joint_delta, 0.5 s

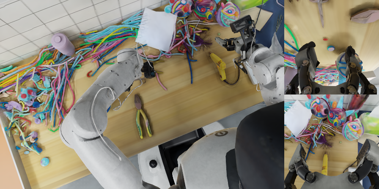R joints -89 -74 91 -128 -75 1 63, 459 -244 227, 82 12 -56, 15 -99 2, 120. L joints -9 -67 41 -78 20 -38 -48, 418 212 76, -7 15 -99, -99 12 9, 61. Camera 229 192 1218, 10 -3 -99, -31 -95 0

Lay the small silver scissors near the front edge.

L578478470540588559603457
